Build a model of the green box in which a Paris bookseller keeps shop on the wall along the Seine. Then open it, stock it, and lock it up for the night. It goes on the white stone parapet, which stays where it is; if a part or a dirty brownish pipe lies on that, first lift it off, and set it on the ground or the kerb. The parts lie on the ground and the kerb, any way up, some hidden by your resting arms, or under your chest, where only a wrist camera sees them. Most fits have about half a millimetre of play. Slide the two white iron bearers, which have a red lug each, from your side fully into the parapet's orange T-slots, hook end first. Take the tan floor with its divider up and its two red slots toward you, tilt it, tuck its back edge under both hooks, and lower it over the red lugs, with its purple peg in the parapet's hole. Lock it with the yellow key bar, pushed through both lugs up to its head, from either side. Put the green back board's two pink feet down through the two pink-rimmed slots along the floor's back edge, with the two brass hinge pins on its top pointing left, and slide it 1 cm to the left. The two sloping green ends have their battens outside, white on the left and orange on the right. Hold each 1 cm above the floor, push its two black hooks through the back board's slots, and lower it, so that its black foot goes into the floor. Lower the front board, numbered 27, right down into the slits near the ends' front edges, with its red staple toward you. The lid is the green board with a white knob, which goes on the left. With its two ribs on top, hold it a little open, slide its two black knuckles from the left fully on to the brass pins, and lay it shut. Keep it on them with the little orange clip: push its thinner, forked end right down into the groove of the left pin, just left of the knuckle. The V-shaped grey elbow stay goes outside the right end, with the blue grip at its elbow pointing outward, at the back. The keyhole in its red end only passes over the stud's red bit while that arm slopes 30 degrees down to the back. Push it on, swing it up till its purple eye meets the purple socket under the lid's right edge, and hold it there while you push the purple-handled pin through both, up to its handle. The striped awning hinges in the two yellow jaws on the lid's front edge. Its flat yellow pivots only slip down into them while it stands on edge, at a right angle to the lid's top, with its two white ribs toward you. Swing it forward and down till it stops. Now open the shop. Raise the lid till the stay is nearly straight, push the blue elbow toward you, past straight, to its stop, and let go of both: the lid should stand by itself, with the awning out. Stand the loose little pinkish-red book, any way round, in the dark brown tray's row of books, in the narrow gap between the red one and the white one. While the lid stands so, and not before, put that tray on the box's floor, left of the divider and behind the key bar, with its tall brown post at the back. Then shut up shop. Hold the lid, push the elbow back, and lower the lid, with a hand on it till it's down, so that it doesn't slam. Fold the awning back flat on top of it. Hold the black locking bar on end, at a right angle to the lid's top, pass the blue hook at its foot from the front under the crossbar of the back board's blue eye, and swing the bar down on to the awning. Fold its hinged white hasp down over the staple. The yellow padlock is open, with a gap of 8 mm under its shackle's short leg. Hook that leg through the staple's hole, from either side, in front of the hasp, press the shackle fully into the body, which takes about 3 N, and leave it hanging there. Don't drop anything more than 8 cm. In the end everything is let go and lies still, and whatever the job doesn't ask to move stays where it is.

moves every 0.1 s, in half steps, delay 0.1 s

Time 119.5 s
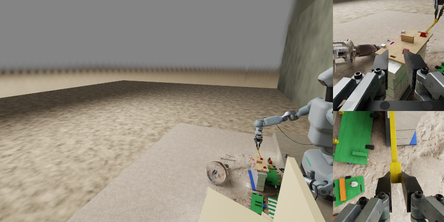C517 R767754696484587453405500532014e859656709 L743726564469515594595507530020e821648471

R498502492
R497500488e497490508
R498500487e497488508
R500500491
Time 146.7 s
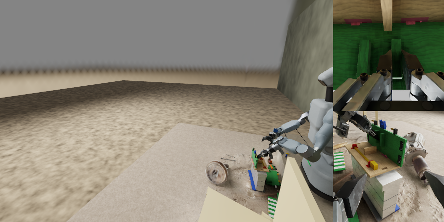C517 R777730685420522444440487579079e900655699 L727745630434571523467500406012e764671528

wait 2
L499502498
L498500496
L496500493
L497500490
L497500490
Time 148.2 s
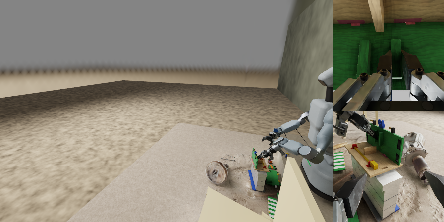C517 R777730685420522444440487579079e900655699 L726745628434571524467501406012e766671524

L498502492
L498502492
L498502492
L498502492
L498502492
L497502495500500500514
L499500498500500500510
L499500498500500500507
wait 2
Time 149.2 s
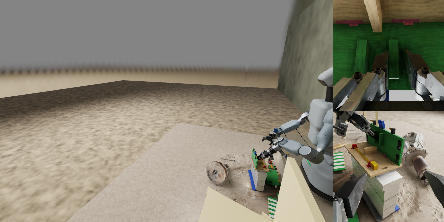C517 R777730685420522444440487579079e900655699 L726745627434571524467501406021e765671524

hold
Le476484510
Le452468517
L496496502e444460523
L498496501e444456527
Le445454529
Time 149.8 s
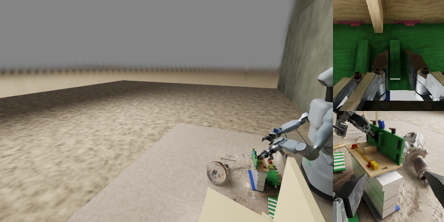C517 R777730685420522444440487579079e900655699 L726745627434572524467502406021e758665527

Le449454532
Le452454534
L499498503e457454539
L499498503e458452543
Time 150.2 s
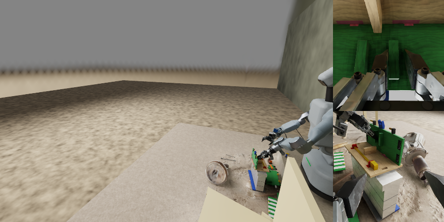C517 R777730685420522444440487579079e900655699 L726745627434572524467502405021e748656533

L497498504e461452543
L496496502e465452546
L496498502e469450546
L496498502e473452549
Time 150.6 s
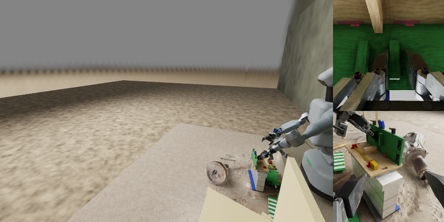C517 R777730685420522444440487579079e900655699 L726745627434572524467502405021e740646541

L496498502e475452550
L493496499
L496496500
hold
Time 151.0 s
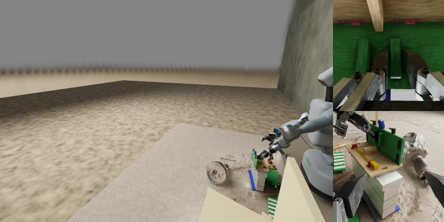C517 R777730685420522444440487579079e900655699 L726745627434571524466501406021e736639549

hold
L519480493
L539460488
L545462469499500494500e499498456
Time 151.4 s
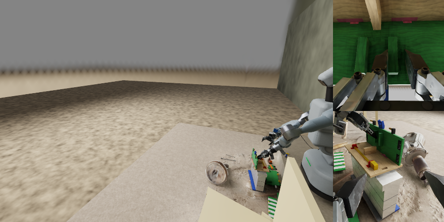C517 R777730685420522444440487579079e900655699 L728742626434571524467501406021e736638548

L539474448496500487500e500500427
L526488452497498488500
L523492456498500487500
L522498440497500484500
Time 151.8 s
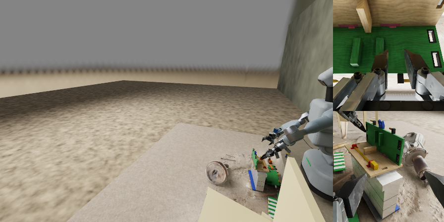C517 R777730685420522444440487579079e900655699 L735738616440577522467501406021e736636536

L519498429496498482500e508484416
L514498460497500490500e510496444
L514500460497498488500
L518504445497500484500
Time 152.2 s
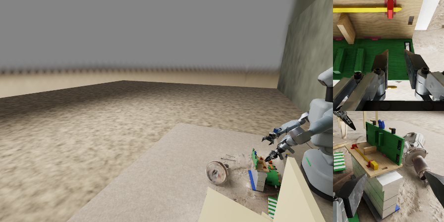C517 R777730685420522444440487579079e900655699 L738738606447582519468501405021e737634525

L514504429497498484500
L512502456497498490500
L513504458497500488500
L517508443497500484500
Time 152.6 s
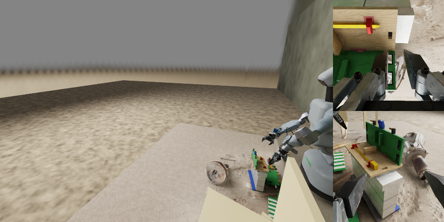C517 R777730685420522444440487579079e900655699 L741739595456588517469503405021e739629512

L512510425495498485500
L512506456497500490500
L510508457497500488500
L515512444497500484500
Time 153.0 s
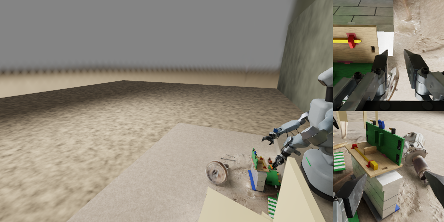C517 R777730685420522444440487579079e900655699 L743740584464592515470503405021e743624503

L511516426495496485500
L509510454496498491500
L508510456497500490500
L512514443497500484500
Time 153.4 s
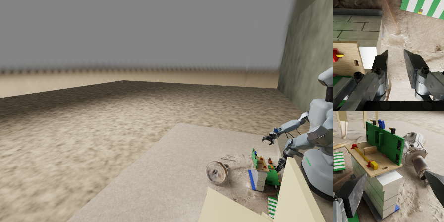C517 R777730685420522444440487579079e900655699 L745743573472595512471504404021e747620494

L511520423494496483500
L502512454496498491500
L501514453496498491500
L508518443496498487500
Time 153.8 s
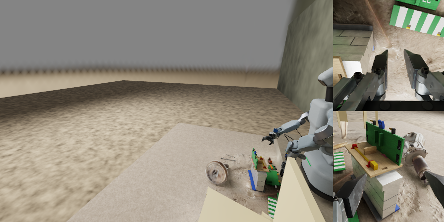C517 R777730685420522444440487579079e900655699 L748745563482598510471504404021e752616487

L506522421492496484500
L503514452496498491500
L500514453496498491500
L507520441497500484500
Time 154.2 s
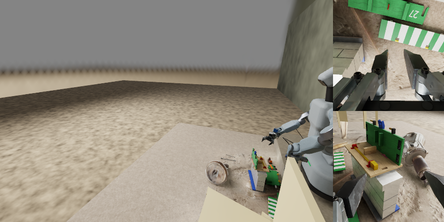C517 R777730685420522444440487579079e900655699 L750749552491599506473504404021e756613482

L503524423494496483500
L500516449496496491500
L501516453496498491500
L506520439496500487500
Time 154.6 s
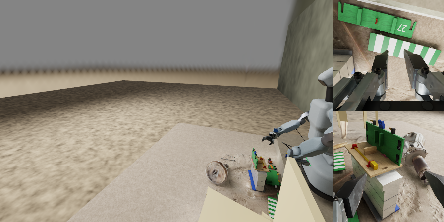C517 R777730685420522444440487579079e900655699 L752752541501600504474504404021e760611479

L503526420492498484500
L500516449496498491500
L500516451496496491500
L508522438495498485500
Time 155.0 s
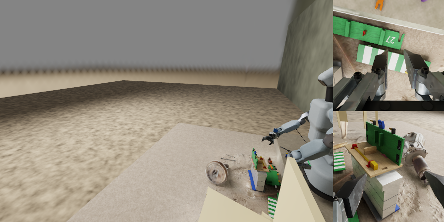C517 R777730685420522444440487579079e900655699 L753756530510599502474504403021e761610478

L505526420493498481500
L501516446495498489500
L497516448494498492500
L507520441495498485500
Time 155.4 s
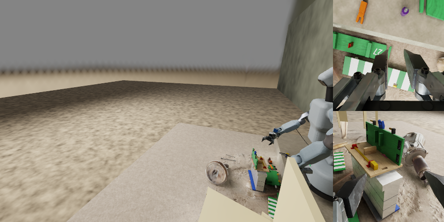C517 R777730685420522444440487579079e900655699 L754759519521598499476504403021e761610478

L503526420493498481500
L498518445495498489500
L495516444493498490500
L506518439494500483500
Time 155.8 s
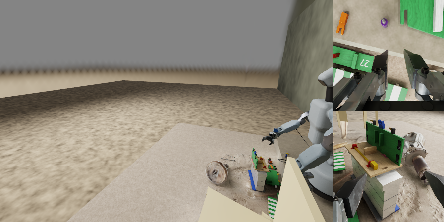C517 R777730685420522444440487579079e900655699 L755763508531595496477504403021e759612480

L499520425492498484500e467510532
L497514444495498489500e470504530
L496510451494500492500
L499510456496500491500
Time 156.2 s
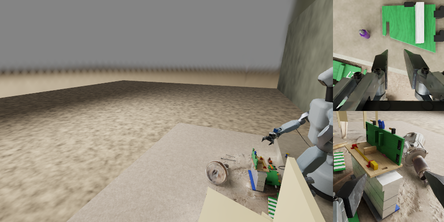C517 R777730685420522444440487579079e900655699 L756766498540591494478504402021e754614485

L498508459496498491500
L498506463494498492500e469504537
L497504470495500494500
L496504473
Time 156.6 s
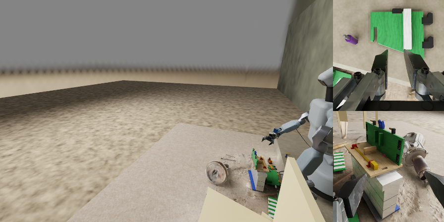C517 R777730685420522444440487579079e900655699 L756768492547588492479503402021e749616491

L497504475498500496500
L501504479497500495500e475504535
L497502479e475504536
L496502478496500497500
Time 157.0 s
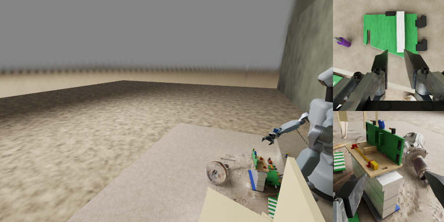C517 R777730685420522444440487579079e900655699 L757768489549587492479503402021e746617495

L496500482
L497500490
Le490500516
Le490500516
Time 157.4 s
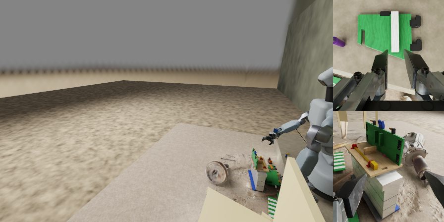C517 R777730685420522444440487579079e900655699 L757769487550586491480502402021e744617498

L496500497
hold
hold
hold
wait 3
